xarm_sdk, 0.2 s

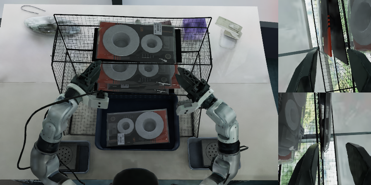R 390 -124 370, 74 67 5, -2 -5 100, 39. L 406 118 381, 84 -52 -15, -7 18 -98, 40. Camera -1 4 1147, 39 -1 -92, -1 -100 1
right.set_servo_cartesian([390.5, -123.7, 370.2, 87.3, -1.7, 132.4])
right.set_gripper_position(401)
left.set_servo_cartesian([406.2, 118.0, 381.4, -98.9, 6.4, -123.1])
left.set_gripper_position(409)

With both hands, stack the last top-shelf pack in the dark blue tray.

right.set_servo_cartesian([390.2, -123.5, 370.3, 87.1, -1.6, 132.4])
right.set_gripper_position(407)
left.set_servo_cartesian([411.0, 129.2, 387.1, -97.9, 5.8, -120.4])
left.set_gripper_position(414)
